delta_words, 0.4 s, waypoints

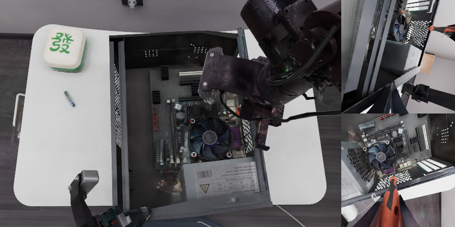R 142 473 150, -7 100 5, 25 -3 97, 22. L -37 526 -27, 73 55 40, 47 -83 28, 0. Camera 706, 1 96 27, 100 -1 0

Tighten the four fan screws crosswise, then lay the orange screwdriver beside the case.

R up 3 near 1 ccw 1 close 22 L left 10 down 20 near 4 tipnear 2 tipleft 4
